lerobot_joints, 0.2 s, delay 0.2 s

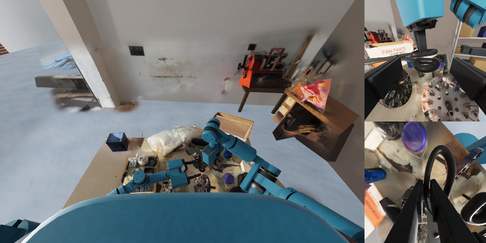R joints 140 -98 34 80 43 -124 23, 399 -188 190, -12 -16 -98, -69 73 -3, 9. L joints -87 -89 140 -94 -82 26 84, 359 -78 195, 24 -97 -3, -97 -24 0, 71. Torso joints 357. Base. Camera 60 1 861, 72 0 -70, -1 -100 0
{"right_j1.pos": 140.5, "right_j2.pos": -98.2, "right_j3.pos": 34.1, "right_j4.pos": 80.0, "right_j5.pos": 42.5, "right_j6.pos": -124.0, "right_j7.pos": 22.8, "right_grip.pos": 13, "left_j1.pos": -86.9, "left_j2.pos": -89.1, "left_j3.pos": 140.2, "left_j4.pos": -93.7, "left_j5.pos": -81.6, "left_j6.pos": 26.2, "left_j7.pos": 83.8, "left_grip.pos": 99, "t1.pos": 356.9, "forward.pos": 0.0, "left.pos": 0.0, "turn_left.pos": 0.0}

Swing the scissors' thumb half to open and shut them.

{"right_j1.pos": 140.5, "right_j2.pos": -98.2, "right_j3.pos": 34.1, "right_j4.pos": 80.0, "right_j5.pos": 42.5, "right_j6.pos": -124.0, "right_j7.pos": 22.8, "right_grip.pos": 0, "left_j1.pos": -87.2, "left_j2.pos": -90.7, "left_j3.pos": 139.7, "left_j4.pos": -91.6, "left_j5.pos": -82.4, "left_j6.pos": 26.6, "left_j7.pos": 85.6, "left_grip.pos": 99, "t1.pos": 356.9, "forward.pos": 0.0, "left.pos": 0.1, "turn_left.pos": 0.0}
